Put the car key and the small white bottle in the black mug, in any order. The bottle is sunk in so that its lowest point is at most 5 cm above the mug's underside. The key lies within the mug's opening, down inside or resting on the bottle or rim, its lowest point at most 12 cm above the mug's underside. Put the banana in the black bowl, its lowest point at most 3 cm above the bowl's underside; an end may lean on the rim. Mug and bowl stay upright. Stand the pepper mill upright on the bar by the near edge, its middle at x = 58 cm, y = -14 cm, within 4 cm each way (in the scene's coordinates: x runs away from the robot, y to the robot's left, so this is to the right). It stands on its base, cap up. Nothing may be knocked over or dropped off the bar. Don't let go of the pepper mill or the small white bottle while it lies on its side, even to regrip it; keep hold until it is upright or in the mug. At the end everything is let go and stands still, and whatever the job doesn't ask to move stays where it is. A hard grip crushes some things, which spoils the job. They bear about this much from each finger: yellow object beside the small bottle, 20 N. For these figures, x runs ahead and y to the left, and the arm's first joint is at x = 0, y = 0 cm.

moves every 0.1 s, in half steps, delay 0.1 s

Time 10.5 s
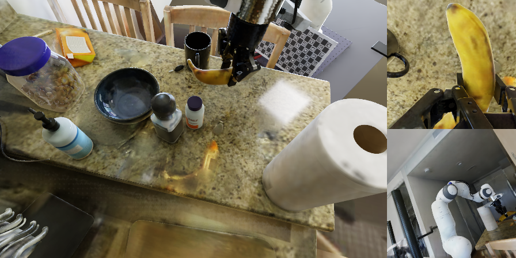C563 R519607339487599495546502411039e605519431

R402474535499464520500
R400476530499464520500
R398480526499462520500
R395486516499462518500
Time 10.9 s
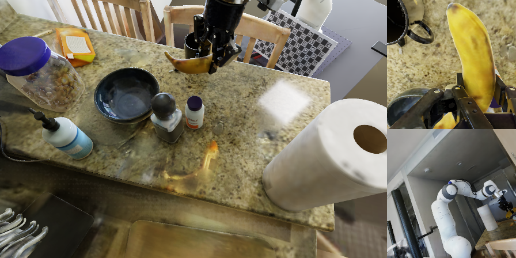C563 R506603345481598492561505421039e603519432

R391492506499464518500
R388496498499464516500
R389502486497464516500
R387506478497464516500
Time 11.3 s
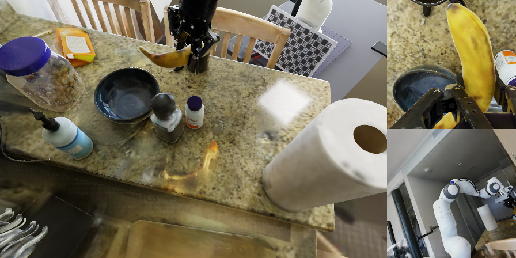C563 R491602348477597488574510434039e599521430

R387510474497464516500
R388516464497464516500
R390522458497464516500
R393526452497464516500
